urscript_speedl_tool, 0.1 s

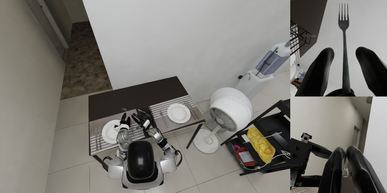R -99 748 428, -74 -49 47, 61 -16 78, 2. L -151 789 448, 4 23 97, -49 -84 22, 30. Camera 1061, -2 79 62, 100 3 0

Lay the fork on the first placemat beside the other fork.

speedl(in_tool([0.000, 0.000, 0.000, 0.00, 0.00, 0.00]), a=5) # right
rq_move(255) # right
speedl(in_tool([0.001, -0.002, 0.026, 0.00, 0.00, 0.00]), a=5) # left
rq_move(142) # left
